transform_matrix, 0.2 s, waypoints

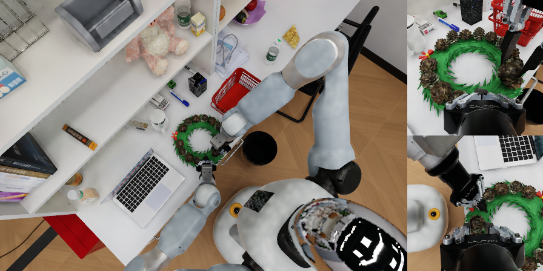R 335 -86 120, 2 26 -97, 100 -8 0, 30. L 368 -54 38, 48 -48 -73, -70 -71 1, 0. Camera 223 118 1227, 18 -20 -96, -73 -68 0
right matrix: 0.077 0.997 0.022 0.335 0.963 -0.080 0.258 -0.086 0.259 0.001 -0.966 0.120; gripper: 0.030
left matrix: 0.523 -0.705 0.480 0.368 -0.513 -0.710 -0.483 -0.054 0.680 0.006 -0.733 0.038; gripper: 0.000

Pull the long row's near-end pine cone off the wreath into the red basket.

right matrix: 0.043 0.996 0.082 0.365 0.969 -0.061 0.238 -0.130 0.242 0.069 -0.968 0.146; gripper: 0.018
left matrix: 0.529 -0.706 0.470 0.366 -0.525 -0.708 -0.473 -0.054 0.667 0.004 -0.745 0.038
